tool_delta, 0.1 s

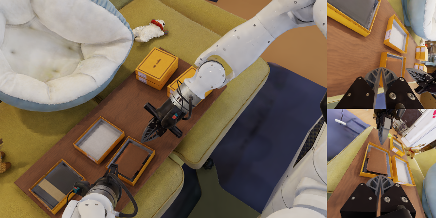R -56 916 495, -67 61 -43, -74 -50 45, 0. L -142 914 356, 4 77 64, 28 -63 73, 0. Camera 974, 0 83 55, 100 0 0

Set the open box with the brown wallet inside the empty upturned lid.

R495493509500500500500 L497496510500500500500
